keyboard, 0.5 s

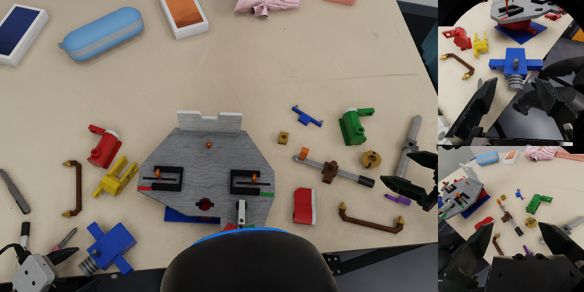R 315 577 260, -59 53 60, 78 19 60, 80. L -234 653 107, 63 50 60, 69 0 -72, 66. Camera 696, 0 89 46, 100 0 0

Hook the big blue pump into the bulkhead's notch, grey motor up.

L> d8 f8 w8 x1
